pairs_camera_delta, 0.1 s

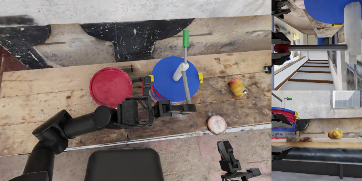R 432 263 832, -15 -94 32, -5 33 94, 43. L 191 67 594, 100 -4 8, 6 -33 -94, 21. Camera 865, 5 -33 -94

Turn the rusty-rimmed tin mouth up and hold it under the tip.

R: position x=-3 y=-7 z=+6 rotation rx=+0.2 ry=-0.2 rz=-0.2 grip=-6 | L: position x=+0 y=+5 z=-1 rotation rx=-0.1 ry=+0.0 rz=+0.0 grip=-12
